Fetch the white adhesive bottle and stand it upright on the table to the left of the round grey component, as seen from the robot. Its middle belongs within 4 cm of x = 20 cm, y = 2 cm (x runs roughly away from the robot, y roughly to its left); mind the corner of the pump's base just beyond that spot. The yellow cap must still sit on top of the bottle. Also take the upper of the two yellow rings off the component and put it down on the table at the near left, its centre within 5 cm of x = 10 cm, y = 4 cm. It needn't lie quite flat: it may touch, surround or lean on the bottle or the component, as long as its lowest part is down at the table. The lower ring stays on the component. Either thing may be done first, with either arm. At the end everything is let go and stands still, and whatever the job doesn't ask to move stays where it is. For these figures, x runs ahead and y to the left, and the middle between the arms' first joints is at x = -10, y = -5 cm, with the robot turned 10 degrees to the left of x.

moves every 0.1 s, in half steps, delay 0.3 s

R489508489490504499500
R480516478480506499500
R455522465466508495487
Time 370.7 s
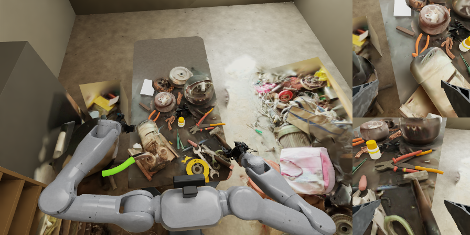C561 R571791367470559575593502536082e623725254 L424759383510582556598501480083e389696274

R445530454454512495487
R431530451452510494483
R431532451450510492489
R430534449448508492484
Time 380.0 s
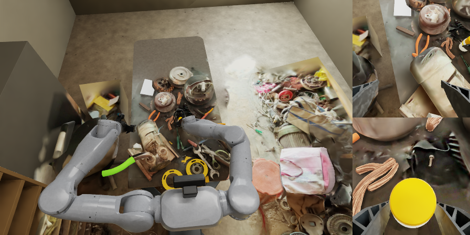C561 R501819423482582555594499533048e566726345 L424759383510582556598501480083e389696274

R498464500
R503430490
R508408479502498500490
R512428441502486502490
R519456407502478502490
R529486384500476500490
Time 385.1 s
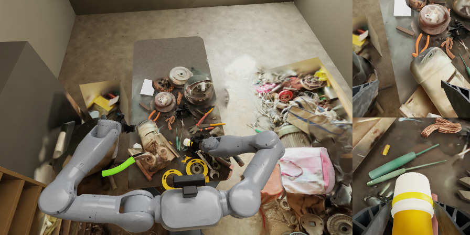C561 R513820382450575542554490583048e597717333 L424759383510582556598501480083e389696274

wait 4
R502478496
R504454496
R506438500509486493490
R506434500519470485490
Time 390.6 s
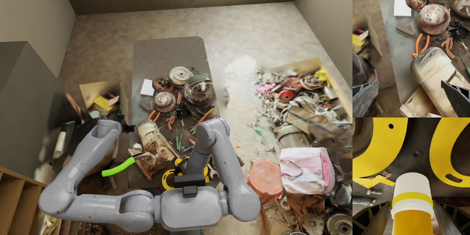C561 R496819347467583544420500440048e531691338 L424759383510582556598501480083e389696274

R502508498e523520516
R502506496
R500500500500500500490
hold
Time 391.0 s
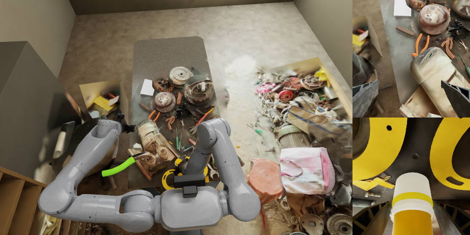C561 R495820347466583545420500440048e533693339 L424759383510582556598501480083e389696274

R500500498
R502500498
R502500498500500500526
R500500498500500500526
R502474496498500500518
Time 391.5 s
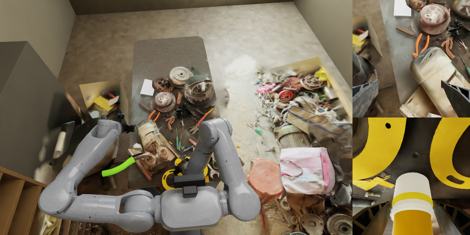C561 R495820348466583545420499440048e534693340 L424759383510582556598501480083e389696274

R504448496e533454492
R512408505e558418478
R521384510
R555406542
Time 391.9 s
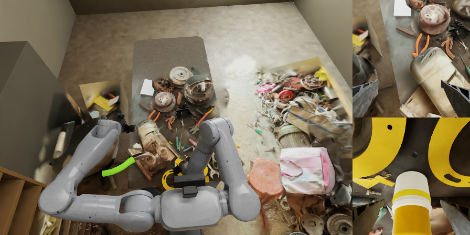C561 R496817347466583544420499440072e537690339 L424759383510582556598501480083e389696274

R585438570
R587468569504506500500
R568480553504506500500
R536494525
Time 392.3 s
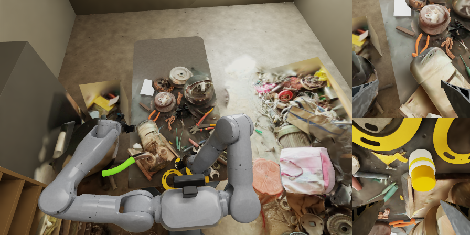C561 R503799351465583543421498439072e550673333 L424759383510582556598501480083e389696274

R513496513
hold
hold
hold
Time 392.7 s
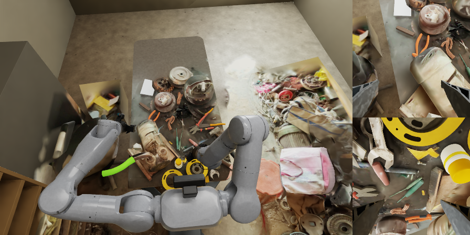C561 R514796359466583545420500441072e559668329 L424759383510582556598501480083e389696274

hold
hold
hold
hold
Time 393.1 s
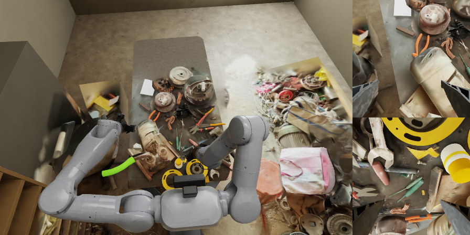C561 R514796359466583545420500441072e559668329 L424759383510582556598501480083e389696274

hold
hold
hold
hold
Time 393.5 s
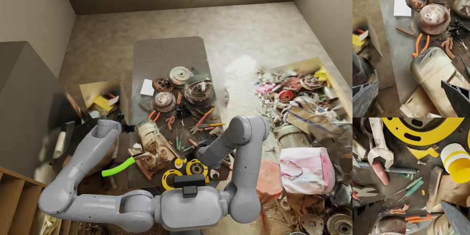C561 R514796359466583545420500441072e559668329 L424759383510582556598501480083e389696274

hold
hold
hold
hold
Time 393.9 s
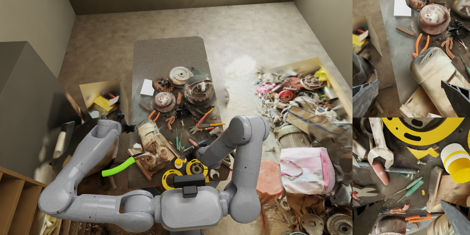C561 R514796359466583545420500441072e559668329 L424759383510582556598501480083e389696274

done
